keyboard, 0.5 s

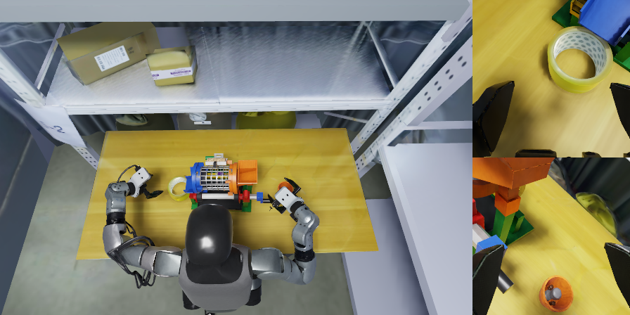R 174 907 348, -44 43 79, 70 -39 60, 80. L -302 992 394, 61 66 44, 59 0 -81, 80. Camera 1116, 2 89 46, 100 -2 0

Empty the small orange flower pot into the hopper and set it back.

R> d28 f45 w1 e7 j10 z2
